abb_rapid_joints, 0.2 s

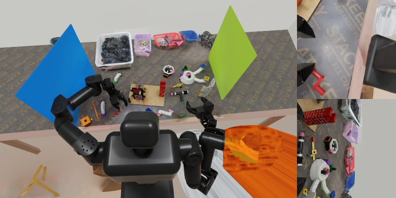R joints 24 -8 -48 -161 -26 61 38, 368 -336 217, 93 25 -26, 26 -97 1, 94. L joints -83 51 -91 -90 3 -36 -77, 403 157 68, -19 -26 -95, -30 93 -20, 48. Camera -167 -34 1178, 49 0 -87, -3 -100 -1
T_ROB_R: MoveAbsJ [23.8,-8.1,-47.7,-160.8,-26.4,61.4,37.6], vmax, fine, tool0;
T_ROB_R: g_MoveTo 94.4;
T_ROB_L: MoveAbsJ [-83.0,50.9,-90.9,-90.3,2.6,-36.3,-76.7], vmax, fine, tool0;
T_ROB_L: g_MoveTo 48.1;

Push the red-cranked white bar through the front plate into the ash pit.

T_ROB_L: MoveAbsJ [-83.6,48.0,-90.2,-88.6,-0.8,-42.7,-80.2], vmax, fine, tool0;
T_ROB_L: g_MoveTo 48.9;
